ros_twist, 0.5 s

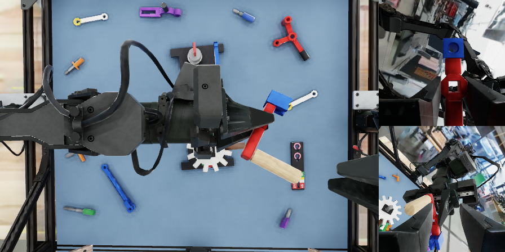R -53 -145 457, 13 95 -29, 64 14 76, 28. L 0 -83 373, 0 -100 -1, 38 -1 92, 24. Camera 4 2 697, -2 3 -100, 0 -100 -3

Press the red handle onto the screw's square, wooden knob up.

right_twist: {linear: {x: 0.000, y: 0.000, z: 0.000}, angular: {x: 0.00, y: 0.00, z: 0.00}}
right_gripper: {position: 0.028}
left_twist: {linear: {x: -0.110, y: 0.030, z: 0.128}, angular: {x: -0.48, y: 0.52, z: -0.29}}
left_gripper: {position: 0.000}
